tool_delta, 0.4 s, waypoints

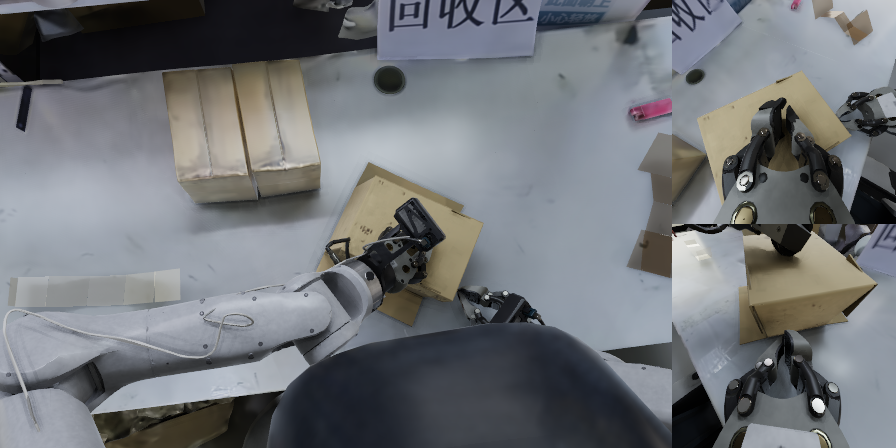R 206 914 96, -75 25 62, 64 0 77, 0. L 142 834 170, 70 49 52, 60 1 -80, 0. Camera 969, 0 97 23, 100 0 0

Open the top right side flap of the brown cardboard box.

R511487514499501500500 L494500500500498500500
